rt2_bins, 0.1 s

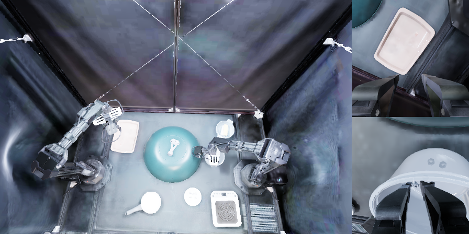R 84 -252 17, -23 -13 -96, 97 -12 -21, 13. L 244 350 207, 2 0 -100, -48 88 -1, 35. Camera -213 4 1236, 44 -1 -90, 2 -100 2

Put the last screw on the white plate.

0 128 128 128 128 129 128 236 128 128 128 128 128 128 109
